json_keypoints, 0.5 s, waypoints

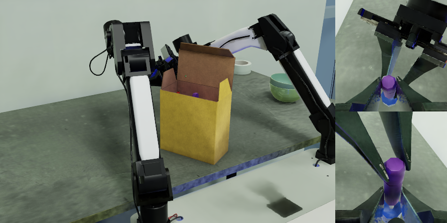R 522 32 154, 43 80 -42, 90 -32 31, 17. L 508 42 198, 37 -70 -61, -92 -20 -33, 17. Camera -640 667 592, 78 -49 -38, -53 -85 0
{"right": {"points": [470.0, -63.6, 204.9, 505.0, 38.2, 148.6, 538.1, 26.4, 160.0]}, "left": {"points": [463.4, 126.9, 270.7, 490.7, 38.7, 191.8, 525.1, 46.3, 204.0]}}

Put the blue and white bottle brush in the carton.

{"right": {"points": [470.3, -63.3, 204.6, 497.4, 41.3, 145.7, 546.4, 23.8, 162.6]}, "left": {"points": [462.7, 126.2, 269.2, 497.8, 40.1, 192.6, 516.3, 44.2, 199.1]}}
